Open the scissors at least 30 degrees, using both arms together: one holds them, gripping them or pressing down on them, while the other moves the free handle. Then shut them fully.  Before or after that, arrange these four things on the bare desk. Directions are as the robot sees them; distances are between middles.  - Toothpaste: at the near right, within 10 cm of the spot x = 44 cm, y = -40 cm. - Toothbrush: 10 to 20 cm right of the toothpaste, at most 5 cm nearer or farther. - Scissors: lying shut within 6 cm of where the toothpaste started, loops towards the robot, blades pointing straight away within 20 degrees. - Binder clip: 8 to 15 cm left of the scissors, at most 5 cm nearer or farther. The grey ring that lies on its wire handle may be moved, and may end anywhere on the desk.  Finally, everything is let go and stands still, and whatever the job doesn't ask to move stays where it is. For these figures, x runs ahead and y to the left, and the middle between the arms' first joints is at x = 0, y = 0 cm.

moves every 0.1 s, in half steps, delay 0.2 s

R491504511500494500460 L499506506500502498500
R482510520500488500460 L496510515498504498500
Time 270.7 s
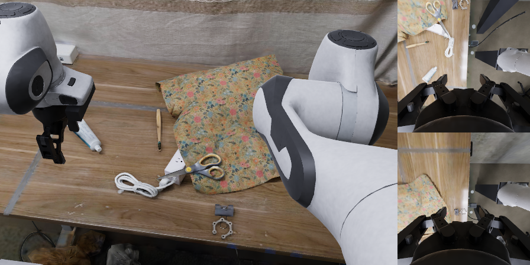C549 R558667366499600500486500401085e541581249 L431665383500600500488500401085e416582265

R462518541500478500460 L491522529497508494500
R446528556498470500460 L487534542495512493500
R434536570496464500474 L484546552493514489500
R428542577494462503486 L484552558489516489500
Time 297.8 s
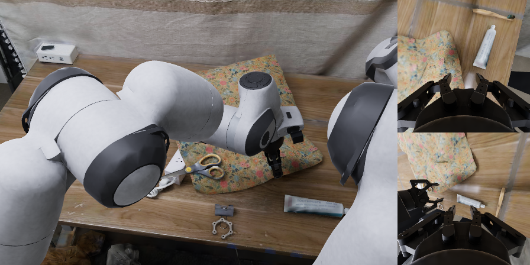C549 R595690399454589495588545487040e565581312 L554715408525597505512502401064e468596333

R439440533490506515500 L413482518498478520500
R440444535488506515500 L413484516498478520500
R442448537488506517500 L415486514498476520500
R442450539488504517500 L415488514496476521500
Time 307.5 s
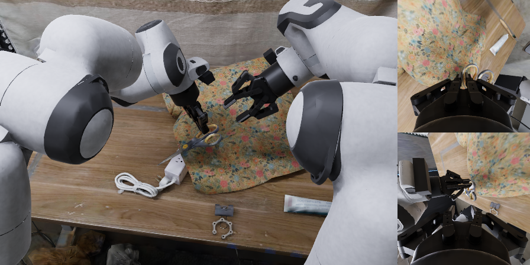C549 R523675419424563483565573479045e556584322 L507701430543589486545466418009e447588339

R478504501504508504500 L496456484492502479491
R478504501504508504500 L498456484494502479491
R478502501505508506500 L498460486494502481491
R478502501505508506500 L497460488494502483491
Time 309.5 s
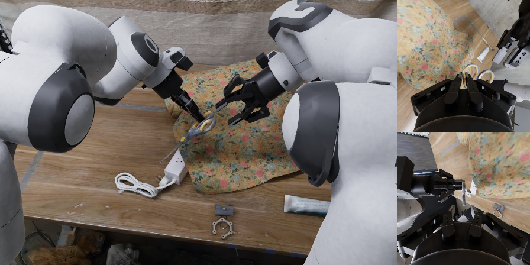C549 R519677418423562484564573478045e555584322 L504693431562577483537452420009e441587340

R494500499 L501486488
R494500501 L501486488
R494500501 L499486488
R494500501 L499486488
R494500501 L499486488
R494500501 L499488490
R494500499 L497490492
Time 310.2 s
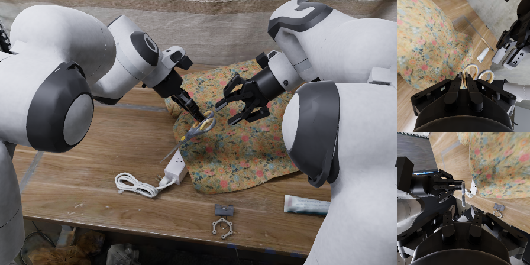C549 R518677418424563485564573478045e554584321 L505692431562576482537452420009e441586340

R496500496 L497496494
L497500494
L500502496
L500502496
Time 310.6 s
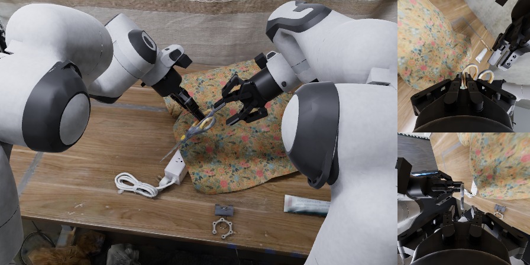C549 R517677418423563486564574478045e554583321 L505690430563576482536451420009e440586339

R502498502 L500502496
L498502498
hold
hold
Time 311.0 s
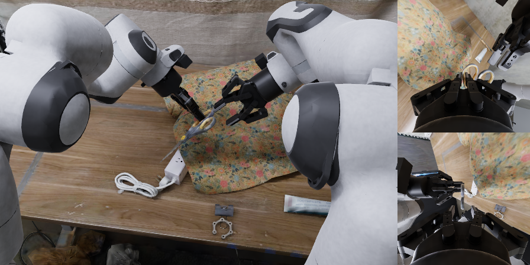C549 R518677418423562486564574478045e554583320 L505690430563576482536451420009e440586339

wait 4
R492508497498502500500
R479514494
R473520493498504498500
R471522491
R473520491
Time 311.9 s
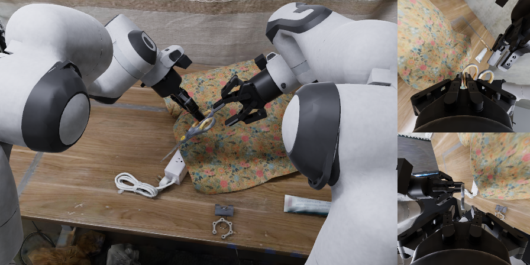C549 R516678418422562487563574478045e554583320 L504691430563576482536451421009e440586339

R475516493
R481510496
R484508498
R484508498
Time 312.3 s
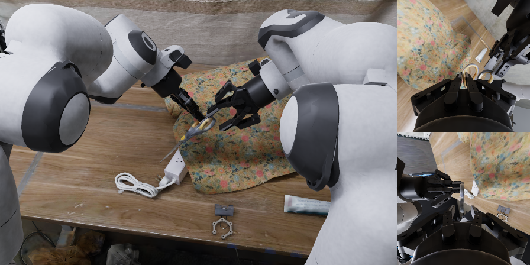C549 R513681417423562487563574477045e553583320 L504691430563576482536451421009e440586339

R484506498
R482508498
R482510498
R484508498
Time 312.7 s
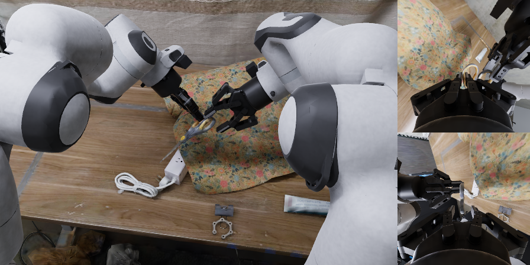C549 R511682416423562488563574477045e553583321 L504691430562576482536451420009e440586339

R488506499
R492504501
R494502503
R494500503
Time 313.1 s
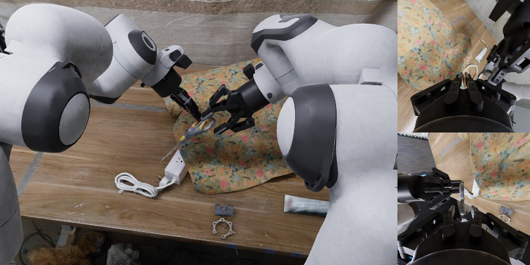C549 R510683416423562488563574476045e553583321 L504691430562576482536451420009e440586339

R494500503
R496500500
R496500502
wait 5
R500500502498500500460
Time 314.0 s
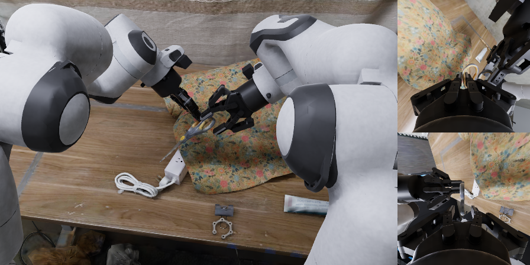C549 R509683416423562488563574477045e552583321 L504691430562576482536451420009e440586339

R502500502498500500460
R502500502498502500460
R502498502498502500470
R502498502498500500485
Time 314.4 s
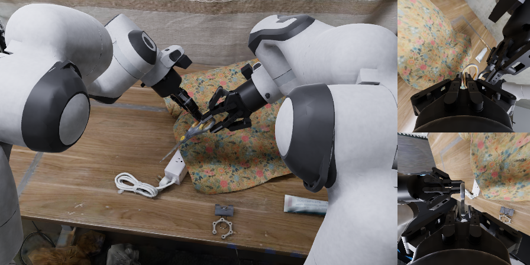C549 R509684416423563488564574477016e552583321 L504691430562576482536451421009e440586339

R502500502498500500490
R502500502498500500490
R502498498502504500490
R501498494506508497490
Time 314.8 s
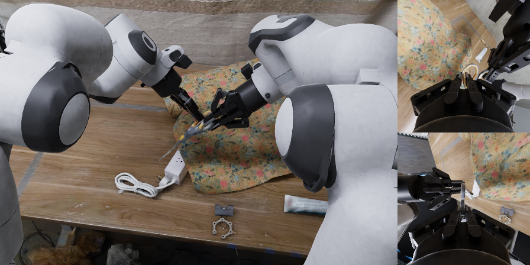C549 R509684416423562488563574477011e552583320 L504691430562576481536451421009e440586339

R500498484512518497490
R499496478517526494490
R501496470523530491490
R502496466525532489490 L504500498
R500498466525532489490 L504500498
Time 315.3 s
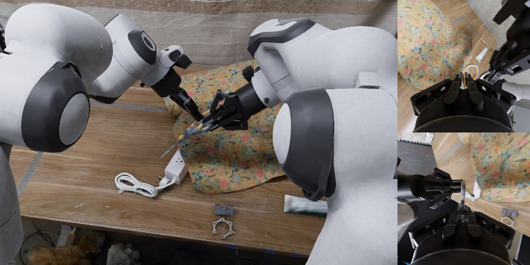C549 R508683415422563496562575476010e550580315 L504691430562576482536451420009e440586339

R500498466525532489490 L504500498
R498500466525532489490
R496500468525532489490
R496502468523532489490
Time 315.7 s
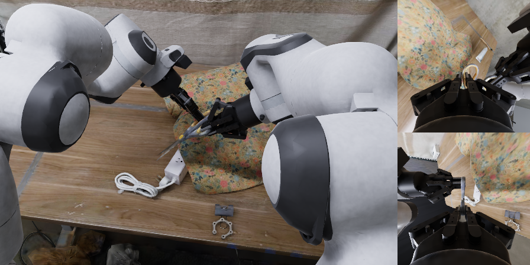C549 R507683411426565517561576476010e545576302 L504691430562576482536451420009e440586339

R495502470523532489490
R495504470523530489490
R495504474521528490490
R498502480515520492490
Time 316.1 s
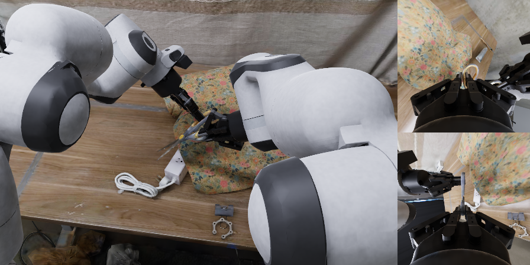C549 R505683407433564537560576477010e540574291 L504691430562576482536451420009e440586339

R498502484513518492490
R496504486511516495490
R494504487513518494490 L496498504
R497502490509514495490 L496498504
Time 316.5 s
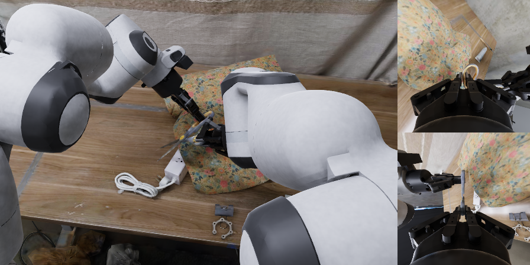C549 R504684403440563550560576476010e538574283 L505691429562576481536451420009e440586339

R497502490509514495490 L496498504
R497502492509514495490 L496498504
R499502494507510495490 L496498504
R502500498504506496490 L498498504
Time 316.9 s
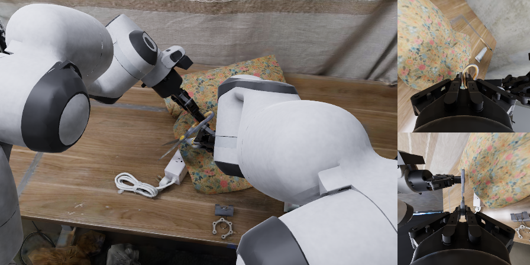C549 R503685402445560558560577476010e537574281 L505691429562576481536451420009e440586339

L498498504
L498498504
L496500504
L496500502
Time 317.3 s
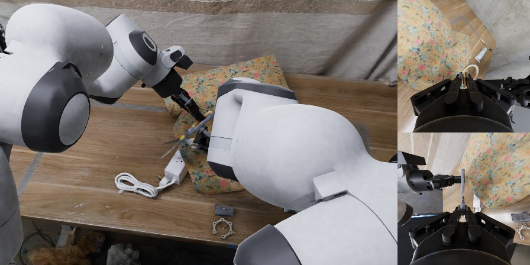C549 R502685401448560561560577477010e536574280 L505691429562576481536451421009e440586339

L496500502
L496500502
L496500502
L496500502
L496500502
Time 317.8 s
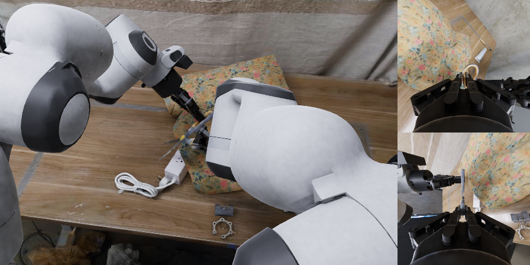C549 R502685401448560561560576476010e536574280 L505691429563576481536451421009e440586339

L496500502
L496500502
hold
hold
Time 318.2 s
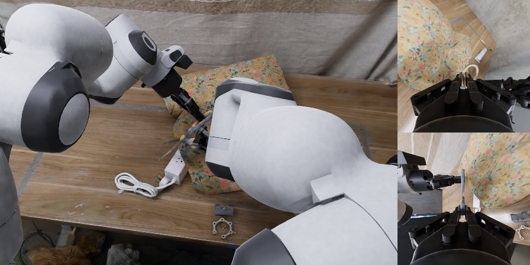C549 R502684401448560561561576477010e536574280 L505690429563576481536451421009e440586339

R506500503496496502490
R509500507492492503490
R514498513485482506490
R516496518479474506490
R519498524475470509490 L498504502
R517500528473468509490 L496508502
R514506533471468509490 L494512505
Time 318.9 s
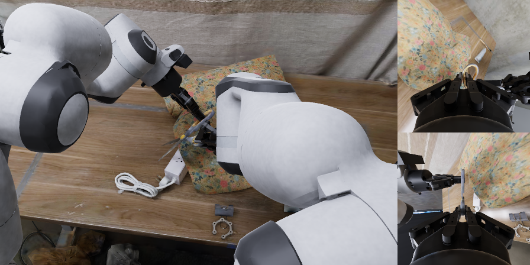C549 R504682403442563551561576477010e537574281 L505689429563575481536450421009e440585338

R512510535469466510490 L494516505
R510514537469466510490 L493516505
R510514537469464510490 L494516505
R511516539469464510490 L494516505
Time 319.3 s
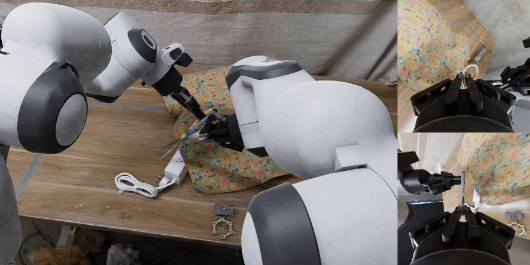C549 R507681406433566534562575477010e540574288 L505689429563575482536450421009e440585338

R511516539467464510490 L496516504
R511518539467464510490 L496516502
R508520537469466510490 L498516502
R507520529475472507490 L500516502
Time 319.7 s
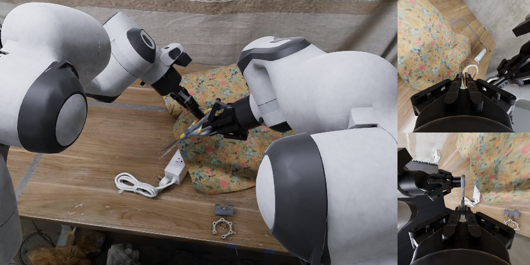C549 R508681410427566515563575477010e544576300 L504689429563575482536451421009e440585338

R507520527477476507490 L502516500
R507520523476478505490 L504516498
R509518523476476505490 L506514497
R508516521478480502490 L506512497
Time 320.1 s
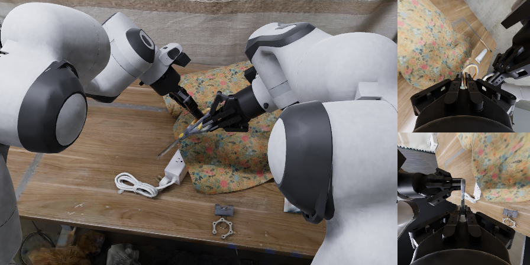C549 R508681414423564501562575478010e549579311 L504689430563576483537451421009e440585338

R508516521478480502490 L506512497
R506516519478480502490 L506512497
R508516515482484502490 L506512497
R507516511486488500490 L506512497
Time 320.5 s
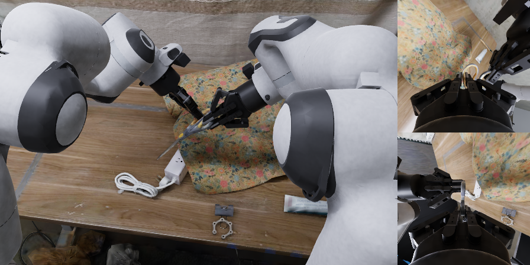C549 R508682416422562492563575478010e551581317 L504689430563576483537451421009e440585338

R507516507488492499490 L506512497
R507512505490494499490 L508510497
R509510505490494497490 L508506497
R509508505492494497490 L508504497
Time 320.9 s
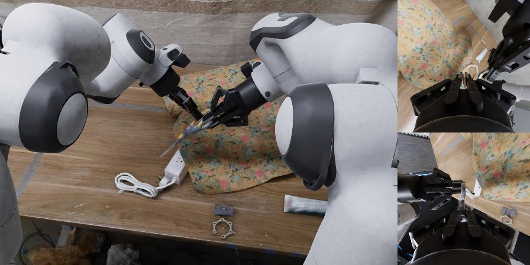C549 R508683417422561487562575477010e552583321 L503690430563576483537451421009e440585338

R507506505492494499490 L506502497
R507506505492492499490 L504500498
R505506506492492499490 L504500498
R505506506492492499490
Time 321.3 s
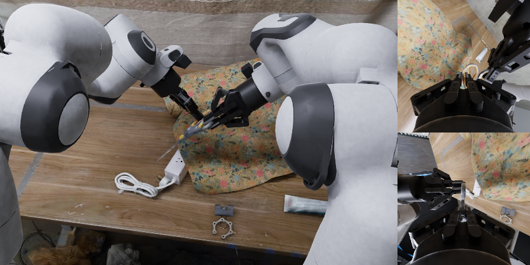C549 R509683417422561487563574477010e553584322 L504690430562576482537451421009e440586339

R505506506492492499490
R503506506492492499490
R503506506492492499490
R501506506494494499490
R499506508
R499506506
R499504506 L496498498
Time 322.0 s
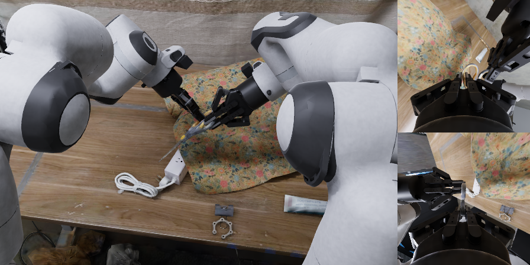C549 R509683417422560482563574476010e553585324 L505691430562576482537451421009e440586339

R500502504 L498496498
R500502504 L498496498
R500502504 L498496496
R500502504 L498496496
R500502504 L498496496
R500502504 L498496496
R500502504 L498496496
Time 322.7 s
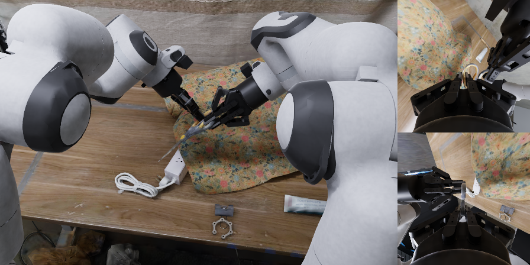C549 R509683417422560482563574476010e553585324 L505691430562576482536452420009e441586339

R502502504 L498496496
R502502502 L500496496
R502502502 L500496496
R504502502502500500535 L500496496
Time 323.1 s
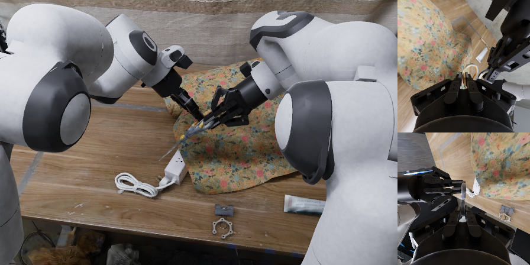C549 R509683417423561482564573476010e553585324 L504691430562576482536452420009e440586339

R504502502502500500535 L500496496
R504502502502500500535 L500496496
R502502500500500500525 L498496502
R512494497500500500514 L479496506
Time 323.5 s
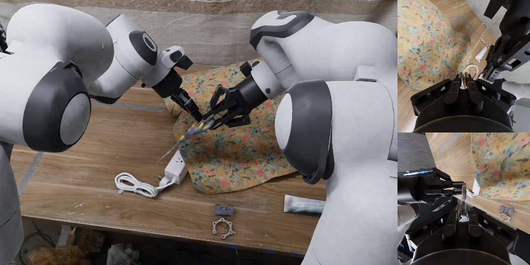C549 R509683418423561482564573476026e553585325 L505691429562576480535451420009e440586339

R522484498 L460496507
R540468501 L440498505502504504491
R555452502 L426498500503514506491
R566442500 L424498501505526509491
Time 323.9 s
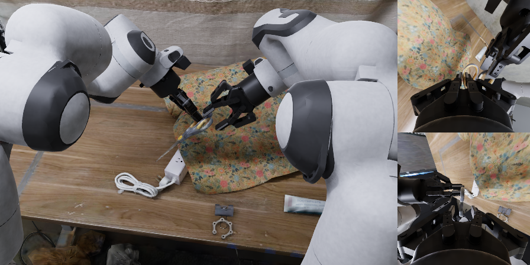C549 R512682420424562483564573477045e554585325 L501692430561576480534451420009e439586340

R572438498 L428498502507536511491
R574440494 L435498509509542511491
R573442490 L439502513510546513491
R571444486 L440508519510548513491
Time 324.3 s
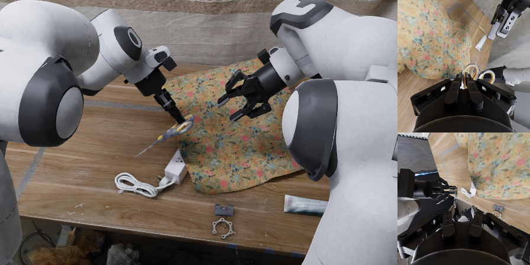C549 R523675422424563484565573477045e556585324 L489692428553580472522455413009e437586340

R570446482 L440516523508548515491
R570448480 L442522525510548513491
R572450478 L445526526510548513491
R572450478 L447526526511548511491
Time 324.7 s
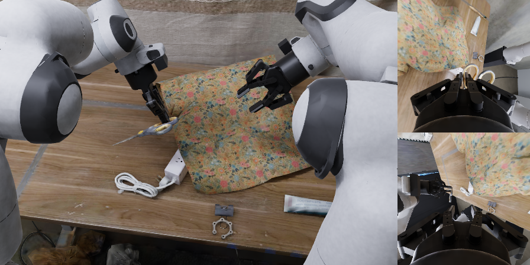C549 R535668422424563484565573476045e559586323 L479691427538585464502461408009e437587342

R570452478 L447526526513550511491
R562456481 L446524524515550508491
R552460482 L446524522515550508491
R541468485499496506500 L446524522515548508491
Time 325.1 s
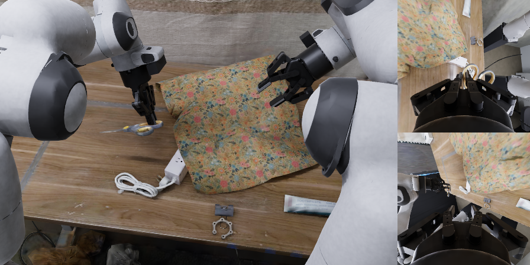C549 R547662420424563484565572475045e562586323 L469694428523589462479466408009e437588344

R533474486499496506500 L446526522515548508491
R527480487499496506500 L444532524517548506491
R523482487500496504500 L442536523519548504491
R521482488500496504500 L440542519520548502491
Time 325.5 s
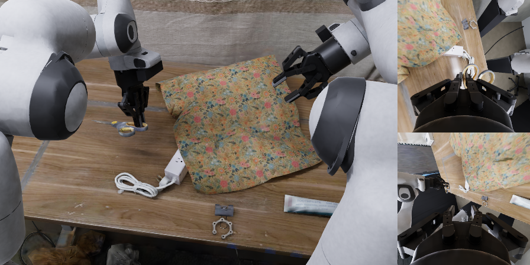C549 R554658420424563484565572475045e563586323 L460696430509593463457470415009e437588345

R519482488501494506500 L437544515520548500491
R517482486501494506500 L439542511520548500491
R517482488501496506500 L440536507522550499491
R517484488501496506500 L442530505522550498491
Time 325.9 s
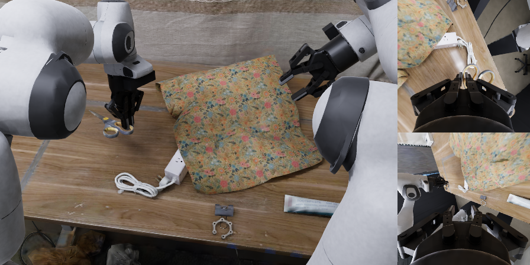C549 R557656420424563484565572475045e564586323 L452701432500595469438475425009e437588345

R515484486501496506500 L444528502522550498491
R509486487501494506500 L442528501522548496491
R503488488501494506500 L442530501521548494491
R499490488501494506500 L440534501521548492491
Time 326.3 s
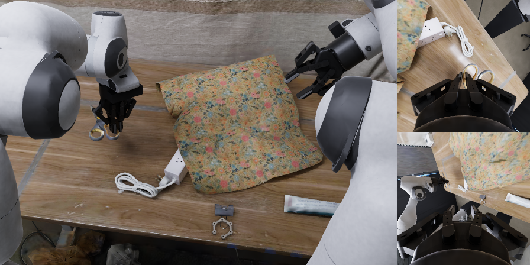C549 R560655419424563484565572474045e566587323 L441708434492598480419482445009e435587343

R497492488501496506500 L438536501519550490491
R497494488501496506500 L440540501519550490491
R496492486501496506500 L442540503519550490491
R496492486501496506500 L448544504519546490491
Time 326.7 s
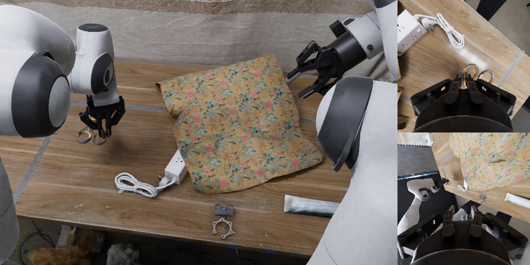C549 R560655420424563483565572475045e566587324 L431714434492599489406489467009e431586342

R496492486501496506500 L456546505519542490491
R496492486501496506500 L464552506515528486491
R496492486501496506500 L471558507510514483491
R497492490502496504500 L477558511506502481491
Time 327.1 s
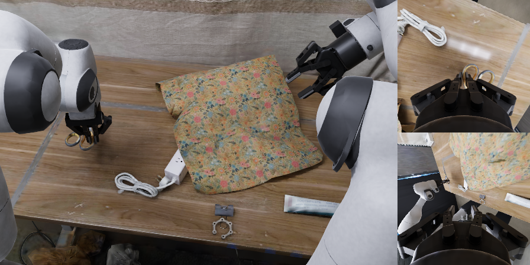C549 R560655419424562483565572474045e566587324 L422721434495600498401495490009e428586343

R497494494 L482558516504498483491
R496494496 L490552519503496488491
R494494499 L496546521503496490491
R494494499 L501538524505496493491
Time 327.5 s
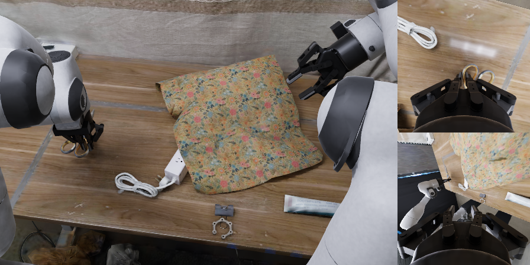C549 R560654418423562482564573475045e566587324 L418728432503600498400502493009e425588346

R494494499 L503532528505496493491
R494494499 L503528526506494495491
R494496499 L501528526506494495491
R496496498 L501526524506494497491
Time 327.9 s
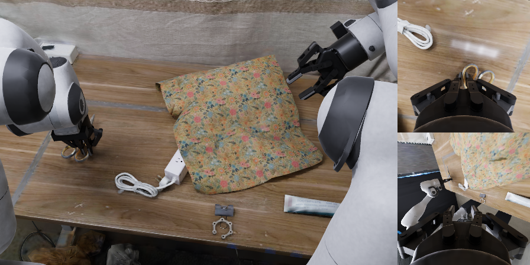C549 R560654418423562482564573475045e566587324 L418731432504600497400504494009e424590349

R498496496 L501526524506496497491
R498496498 L501526524506496497491
R498496498 L501526524506496497491
R498496498 L501526524506494497491
